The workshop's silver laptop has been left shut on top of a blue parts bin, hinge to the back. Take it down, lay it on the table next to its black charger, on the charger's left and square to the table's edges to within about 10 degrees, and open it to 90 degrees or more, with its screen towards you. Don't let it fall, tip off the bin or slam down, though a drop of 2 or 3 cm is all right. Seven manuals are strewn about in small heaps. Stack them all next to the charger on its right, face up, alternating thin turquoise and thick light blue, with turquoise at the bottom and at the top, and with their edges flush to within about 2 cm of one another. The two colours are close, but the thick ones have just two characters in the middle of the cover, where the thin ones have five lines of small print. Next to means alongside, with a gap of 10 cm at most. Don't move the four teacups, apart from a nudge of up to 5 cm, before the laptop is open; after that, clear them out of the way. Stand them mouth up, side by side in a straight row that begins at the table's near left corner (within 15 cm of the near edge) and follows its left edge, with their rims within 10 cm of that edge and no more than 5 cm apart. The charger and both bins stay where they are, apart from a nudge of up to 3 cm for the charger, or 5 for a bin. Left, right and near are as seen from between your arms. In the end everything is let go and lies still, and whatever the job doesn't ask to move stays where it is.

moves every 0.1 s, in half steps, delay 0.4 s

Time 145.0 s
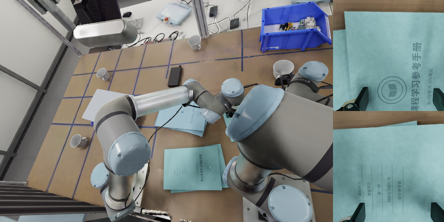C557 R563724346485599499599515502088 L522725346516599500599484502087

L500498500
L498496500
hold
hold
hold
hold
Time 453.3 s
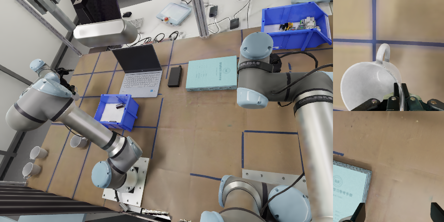C557 R524670359498598522508522403088 L245691416484599500598516491007

L296520311499414506493
L342516347499432504493
L344516334499430506493
L357516336499432506493
L367516337499436506493
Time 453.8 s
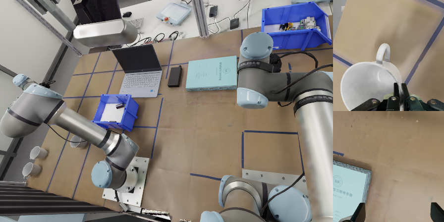C557 R524670359498598522508522403088 L214693394483598492592518533007

L386514352499442504493
L415512384498456502493
L445508424498472502493
L469506454498484500493
L484504476500492500493
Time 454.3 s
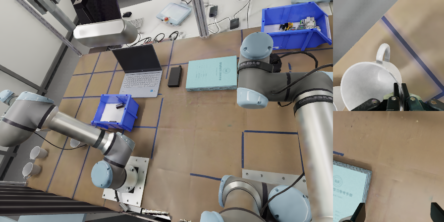C557 R524670359498598522508522403088 L190695369484598486573521565007

L492502489
L495502495
hold
hold
L498512500
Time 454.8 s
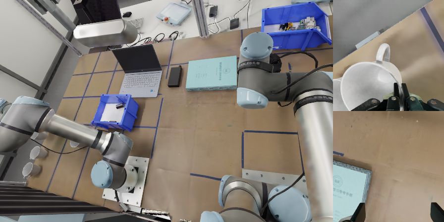C557 R524670359498598522508522403088 L182697358486597483563522575007

L500524502
L500532502
L500538502
L502540500
L502538500
L502536500
